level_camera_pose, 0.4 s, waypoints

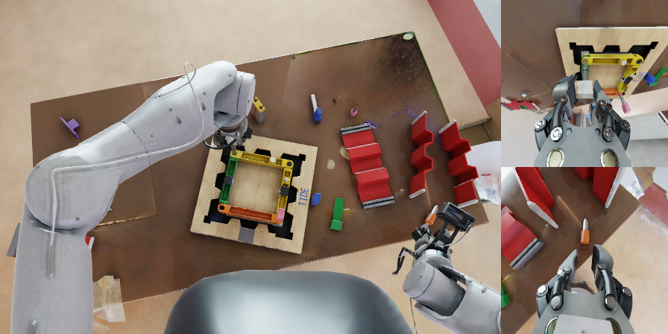R 466 955 110, 39 71 59, 83 1 -56, 25. L -44 849 318, 0 100 -1, 98 0 -20, 28. Camera 1005, 0 96 28, 100 0 0
R616739278539571559583501444025 L489712329500600499598500480028

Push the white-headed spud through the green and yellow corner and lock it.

R616739277538571559583501445026 L489717329501600500598499482000
